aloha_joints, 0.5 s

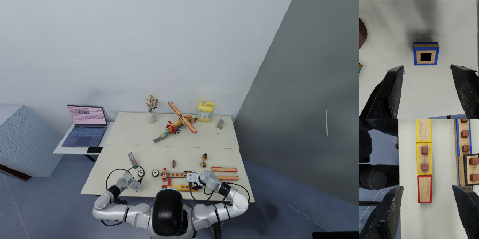R joints -72 -93 51 -43 59 51 52, 189 -115 151, 0 44 -90, 100 -2 -1, 51. L joints -46 104 -66 -21 11 5 -57, 205 322 59, 11 24 -97, -92 40 -1, 51. Camera -57 -44 1066, 65 2 -76, 3 -100 -1
[-0.806, 1.816, -1.150, -0.368, 0.196, 0.085, -1.001, 0.62, -1.248, -1.616, 0.890, -0.756, 1.022, 0.895, 0.910, 0.62]

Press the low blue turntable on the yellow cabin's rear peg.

[-0.772, 1.755, -1.177, -0.319, 0.238, 0.103, -0.956, 0.62, -1.248, -1.616, 0.890, -0.756, 1.022, 0.895, 0.910, 0.63]
